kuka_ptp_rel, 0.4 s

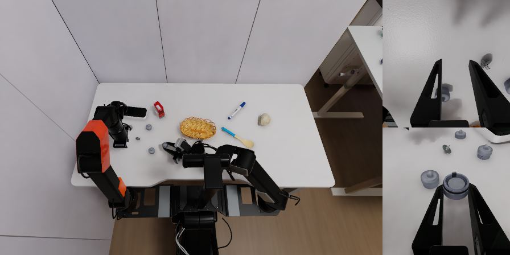R joints 63 132 -43 -79 1 2, 231 146 53, 43 89 -16, 90 -43 0, 25. L joints 1 102 -69 59 0 -90, 241 333 60, 0 -1 -100, 100 2 0, 30. Camera -167 38 937, 49 -1 -87, 0 -100 1

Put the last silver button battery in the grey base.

R: GRIP(0.0)
L: PTP_REL {A1 19.65, A2 5.01, A3 -1.68, A4 -3.72, A5 0.58, A6 1.02}
L: GRIP(30.9)
